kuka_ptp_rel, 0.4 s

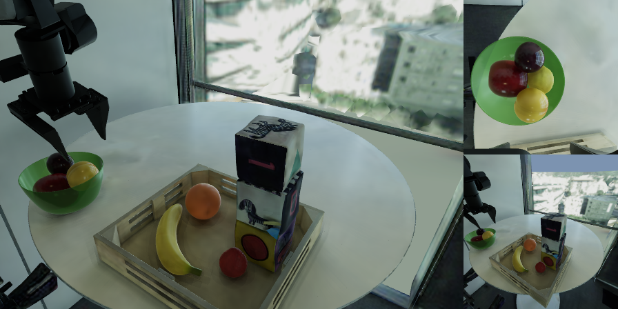R joints 14 119 116 -76 -9 -74, 422 94 159, 15 21 -97, 99 -3 15, 74. Camera 152 -406 433, 73 48 -50, 56 -83 2

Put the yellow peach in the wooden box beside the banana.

PTP_REL {A1 1.43, A2 1.49, A3 1.07, A4 -0.67, A5 0.35, A6 -0.88}
